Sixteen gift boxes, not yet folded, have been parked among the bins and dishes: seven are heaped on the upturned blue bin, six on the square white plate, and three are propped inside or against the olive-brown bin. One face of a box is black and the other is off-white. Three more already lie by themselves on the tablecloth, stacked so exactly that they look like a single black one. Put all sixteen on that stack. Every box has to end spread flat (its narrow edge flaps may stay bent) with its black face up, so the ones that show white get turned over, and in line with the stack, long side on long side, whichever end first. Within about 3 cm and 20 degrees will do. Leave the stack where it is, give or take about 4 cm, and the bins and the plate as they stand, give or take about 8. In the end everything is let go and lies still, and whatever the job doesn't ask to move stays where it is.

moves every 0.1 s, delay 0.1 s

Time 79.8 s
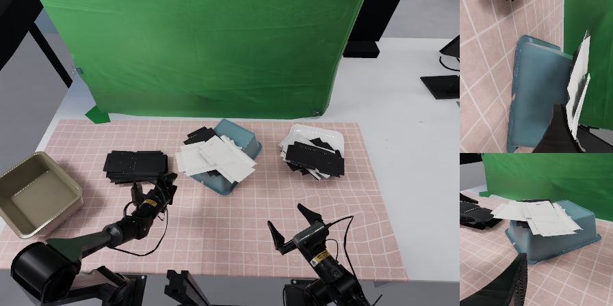C556 R540679317452514586587500549100 L462699356537542583513409540048

L565484487509510497507
L565484488509508497505
L561485489509505497506
L556486489508503497500
L541489492506501498500
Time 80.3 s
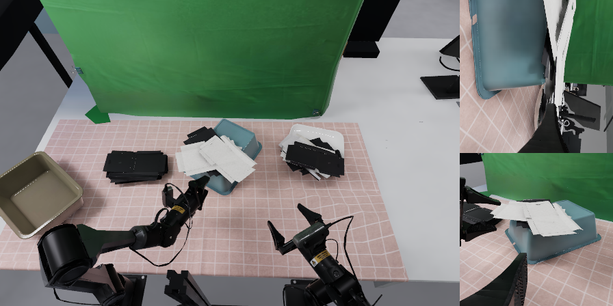C556 R540679317452514586587500549100 L490694350550530581513405528058

L528492494505500499500
L513496497503500500500
L505498498
hold
hold
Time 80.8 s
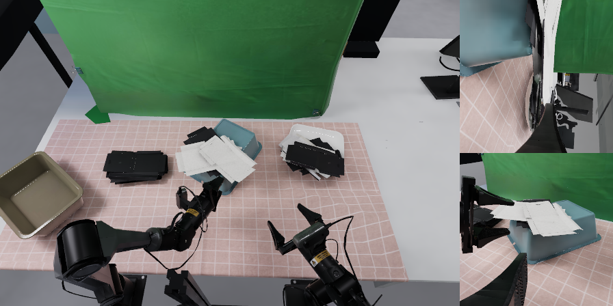C556 R540679317452514586587500549100 L497692349551527582512404524058

hold
L502505503
L504512507502499501500
L507518513
L510520517502499500500
L511512521
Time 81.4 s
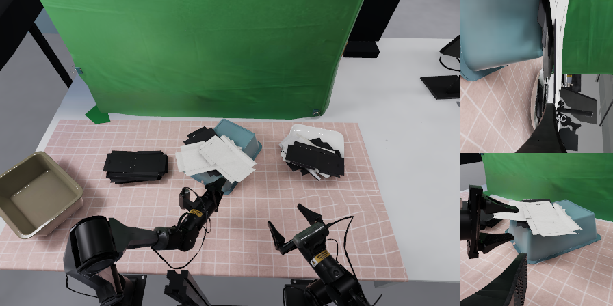C556 R540679317452514586587500549100 L499697351549527583514404523058

L511504522
L510498520
L509499518
L508501515
L508503514
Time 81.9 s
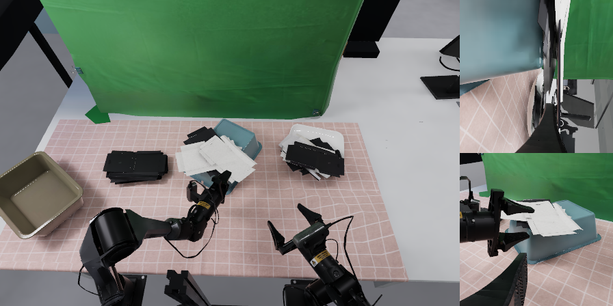C556 R540679317452514586587500549100 L504698360548525584512403521058

L508503514
L508503513
L505502509
L503502505
L501503502500501501492
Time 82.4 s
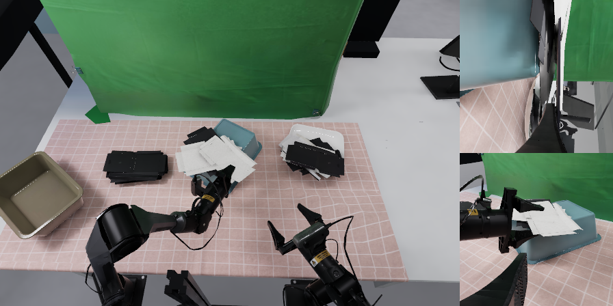C556 R540679317452514586587500549100 L506698364548525584512403522058

L500505500501501501492
L500506499502501500477
L499505499504501498480
L498506499506501498472
L498507498507501498481
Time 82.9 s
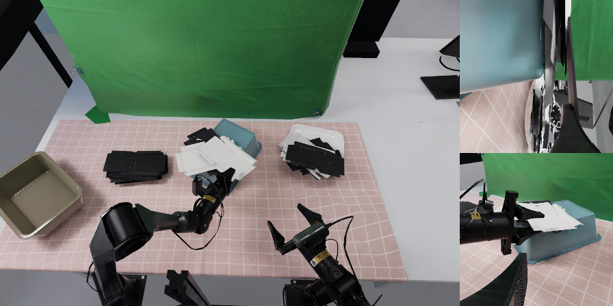C556 R540679317452514586587500549100 L507700365549522584511402519027

L497504497506501498478
L497501497506501498486
L496495495504501499500
L496490494
L494479489501500499500
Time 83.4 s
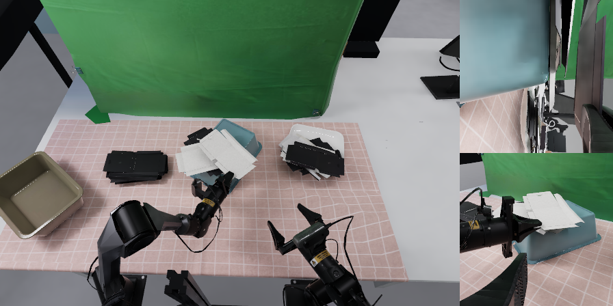C556 R540679317452514586587500549100 L506700365550515586509401512000

L492466485
L492466484
L491471486499500500500
L494485490
L496495493
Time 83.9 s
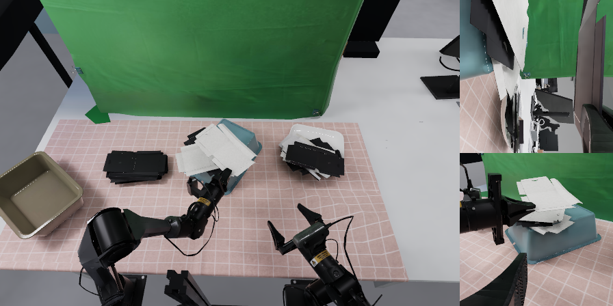C556 R540679317452514586587500549100 L504687360550511586506401509000

L498502495
L498503496
L498502497
L498502497
L498501497
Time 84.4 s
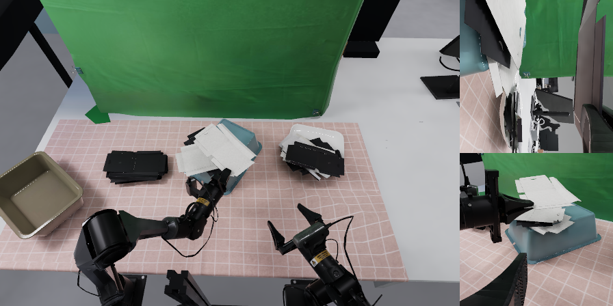C556 R540679317452514586587500549100 L504687360550512586507401510000

L499501498
hold
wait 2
L493498501504501505500
L486496502507501510500
L469491506515502523500
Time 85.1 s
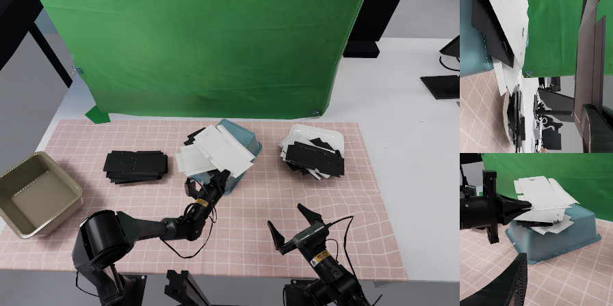C556 R540679317452514586587500549100 L502687359550513585510401509000

L455485509523502533500
L443482511529501543500
L438480510532500549500
L435483510532498552500
L434487510531496554500
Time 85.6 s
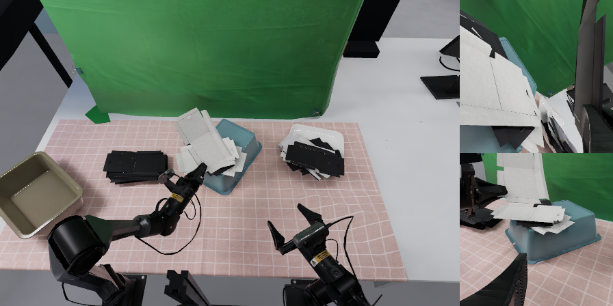C556 R540679317452514586587500549100 L481682363546509588557421478000

L434495510528494556500
L434500510525493557500
L433502510522493558500
L433503510520492559500
L434506510517493559500
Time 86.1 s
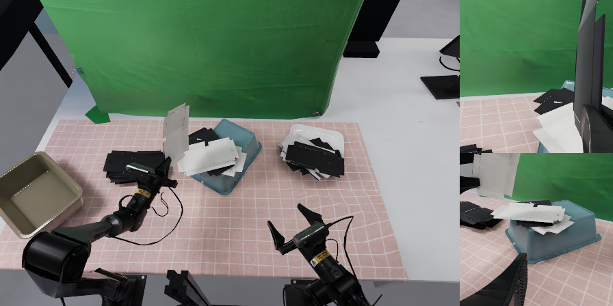C556 R540679317452514586587500549100 L449684369530507595595505469000

L434508509514493559500
L436514509510496558500
L437521510506498558500
L439526512503501557500
L439528512501504556500
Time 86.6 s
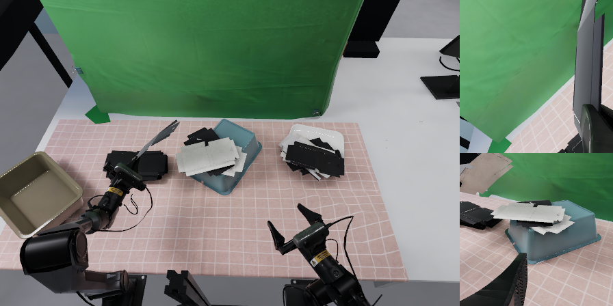C556 R540679317452514586587500549100 L420692373517514598559578479000

L443528511500507552500
L446527511500509548500
L460521508500508536500
L471515506500507525500
L484507504500504512500
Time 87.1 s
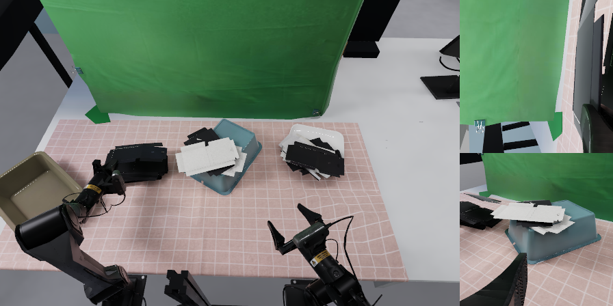C556 R540679317452514586587500549100 L399703377515523596499597476000

L492503503501502505500
L496501502
L497500502
L497499502
L497500502
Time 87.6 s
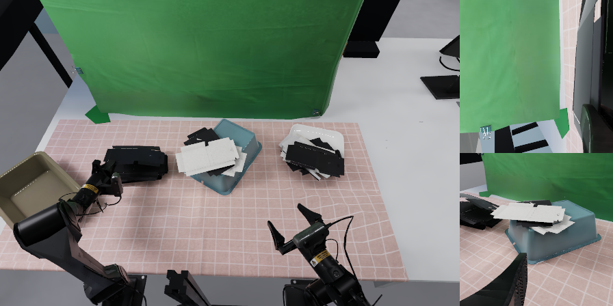C556 R540679317452514586587500549100 L398703377516524596493597477000

L497499502
L499499501
hold
hold
hold
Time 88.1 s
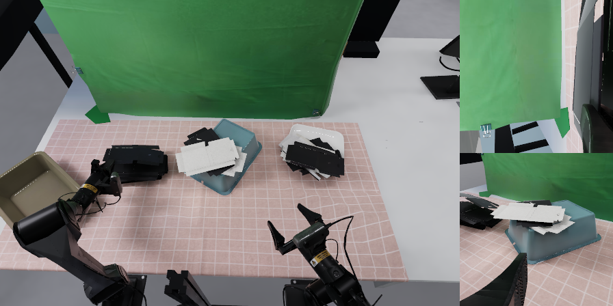C556 R540679317452514586587500549100 L397703378516523596494597477000

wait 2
L498503499499499500500
L496507499498498500500
L494510498497498501500
L493511498497497501500
L493510498497497502530
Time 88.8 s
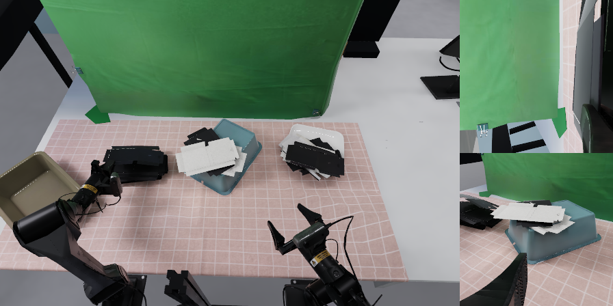C556 R540679317452514586587500549100 L397705378516524596495597476000

L495508498496498502530
L495515496490498503520
L494521495485497504500
L495519489481498506500
L495512483481499507500
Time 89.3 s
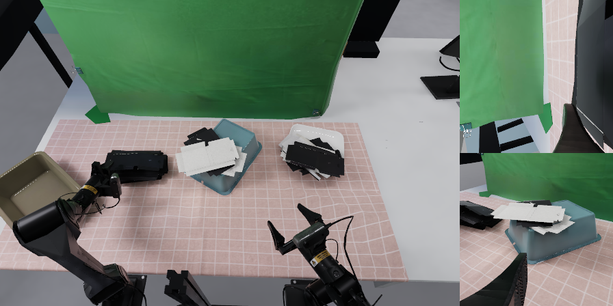C556 R540679317452514586587500549100 L394711376512537592494593464029

L496501475486500506500
L496494468490500505500
L495491468495499503500
L496493470497499502500
L505497479500498499500
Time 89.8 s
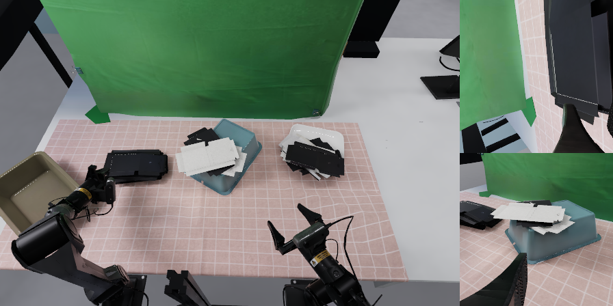C556 R540679317452514586587500549100 L392708365510548587487588453029

L514498488502498496500
L530498492506497492505
L542496494510495490505
L555494494512495489507
L560492494512496490505
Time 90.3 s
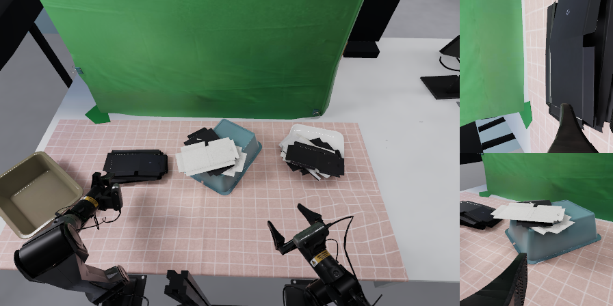C556 R540679317452514586587500549100 L403708361512542590498591458035

L562492493511498493506
L562493493510500495500
L561494492508502498507
L560494491507503501505
L559494491506503503507
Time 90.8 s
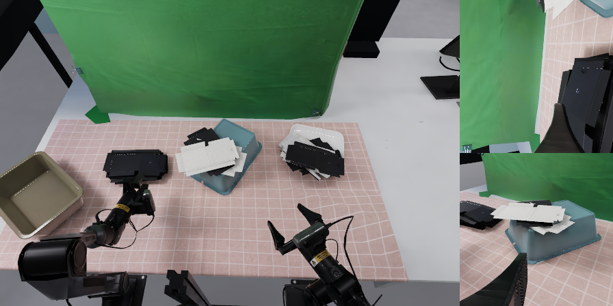C556 R540679317452514586587500549100 L432705359518528594506595470045

L559495491506502505505
L558498491504500506506
L558498493504498507500
L553497494503494506506
L549497494502491505500
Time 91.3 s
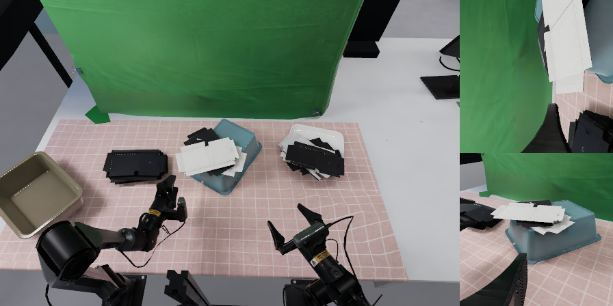C556 R540679317452514586587500549100 L461703355521521595499598479056

L535499495501491503500
L523500496500492502500
L511501496499496502500
L504501497499498502500
L501502498
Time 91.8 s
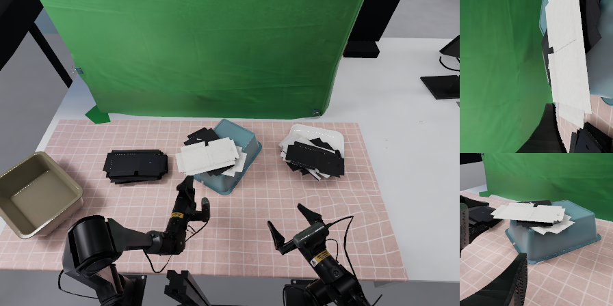C556 R540679317452514586587500549100 L471702354512520597499598480058

L501502498
L501502498
L501501498
hold
hold
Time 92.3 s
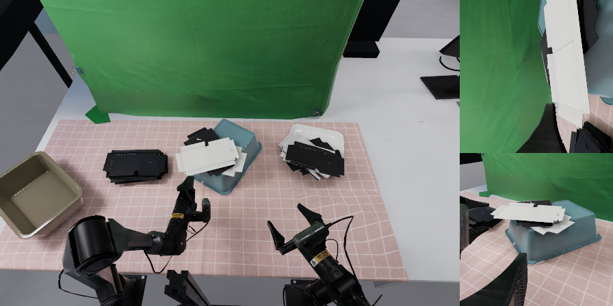C556 R540679317452514586587500549100 L471702354512520597498598480058

hold
hold
L503503507
L505507514500499501500
L507509522
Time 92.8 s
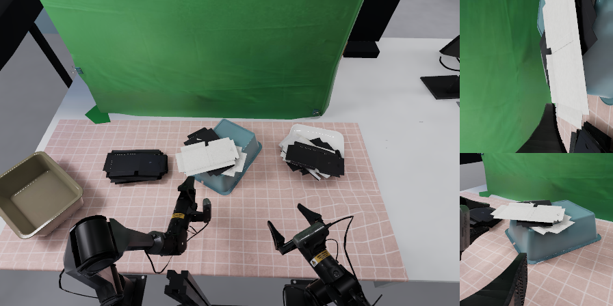C556 R540679317452514586587500549100 L472703355511521597497598480058

L508509528500499501500
L507506527
L505504524
L504503521
L503503519
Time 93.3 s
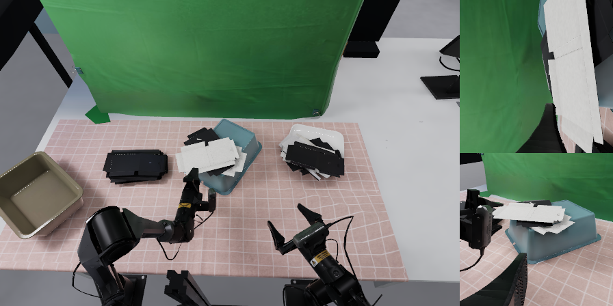C556 R540679317452514586587500549100 L474705366509520598497598481058

L503503518
L503503518
L503503515
L502503511
L502502506
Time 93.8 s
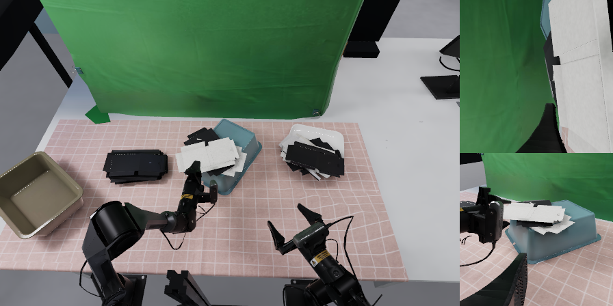C556 R540679317452514586587500549100 L475705372509520598498598480058

L501502504
L501502503500501500481
L501501502501501500481
L501500502503501499471
L500497503504501498480
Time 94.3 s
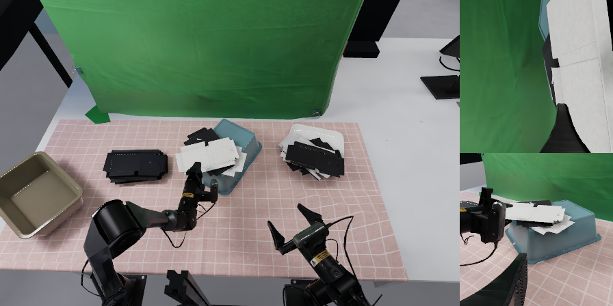C556 R540679317452514586587500549100 L476706373510520598497598481030

L499495503505500497477
L498494502505500497485
L498493499504500498489
L498492497
L497484491503500500500
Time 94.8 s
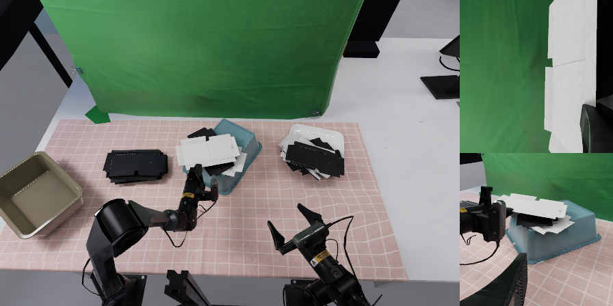C556 R540679317452514586587500549100 L476704373510514598500599486000

L496475486505500500500
L496470483506500501500
L495470483506499501500
L495480488504499501500
L495490493
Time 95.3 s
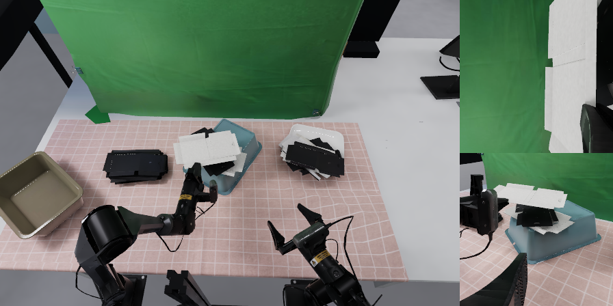C556 R540679317452514586587500549100 L476694369511508599499600492000

L495496497
L496498497
L497498497
L497498497
L497498498
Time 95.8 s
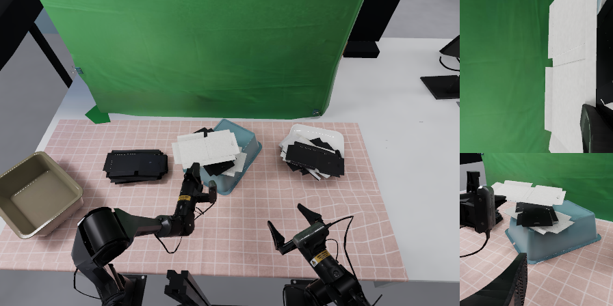C556 R540679317452514586587500549100 L476693368510507599499600493000

L498499499
hold
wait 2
L497499501499498494500
L493498501499497488500
L485496503498493474500
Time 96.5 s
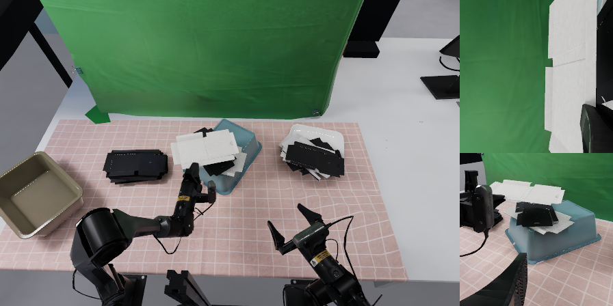C556 R540679317452514586587500549100 L475692368510507599503600493000

L478494505497490462500
L471492506498487450500
L466492508498485443500
L463495508500484439500
L463497508501484438500
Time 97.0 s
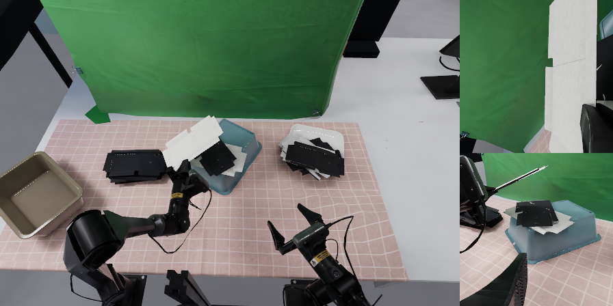C556 R540679317452514586587500549100 L466689370498508600557582495000

L463501507502483439500
L463503507503483439500
L463506507505482439500
L464508508507482439500
L465509508509481440500
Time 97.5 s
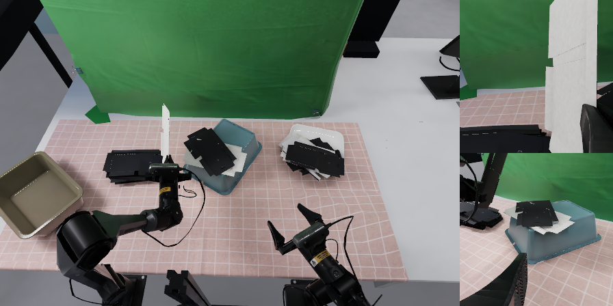C556 R540679317452514586587500549100 L450687373479514597598502521000

L465509508511480441500
L467511508513479442500
L468513509515479442500
L469517509517478444500
L469520509518477445500
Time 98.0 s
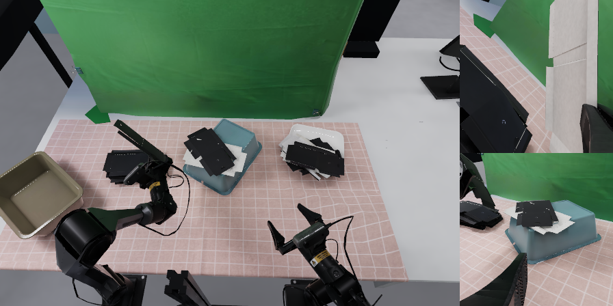C556 R540679317452514586587500549100 L434689376463521590557428540000

L472520509518478450500
L474519508518480454500
L481516507514485466500
L487513506510489475500
L495509506505494486500
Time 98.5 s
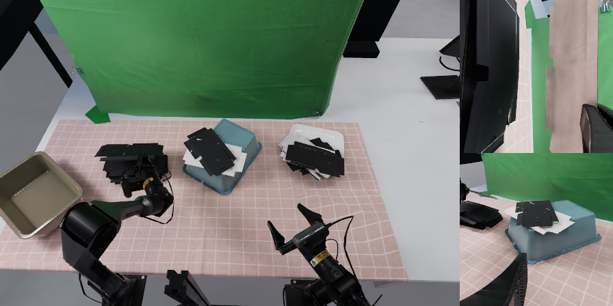C556 R540679317452514586587500549100 L423694377452526584496404528000

L499507505501498493500
L501506505
L501506504
L501505504
L501505504
